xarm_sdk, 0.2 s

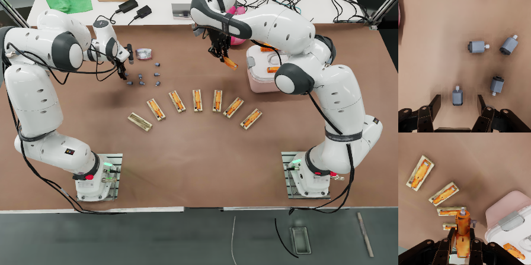R 489 -119 246, -30 -34 -89, 70 -71 4, 24. L 575 458 18, -2 2 -100, -98 -20 2, 62. Camera -233 21 1052, 38 -1 -93, -2 -100 0
right.set_servo_cartesian([488.8, -119.1, 245.8, 177.4, 26.9, 43.3])
right.set_gripper_position(245)
left.set_servo_cartesian([575.2, 457.8, 18.3, 179.1, 1.3, -78.2])
left.set_gripper_position(626)

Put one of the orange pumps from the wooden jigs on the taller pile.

right.set_servo_cartesian([506.5, -175.0, 246.9, 181.0, 27.6, 16.4])
right.set_gripper_position(0)
left.set_servo_cartesian([578.4, 450.5, 22.1, 179.8, 0.1, -77.7])
left.set_gripper_position(627)
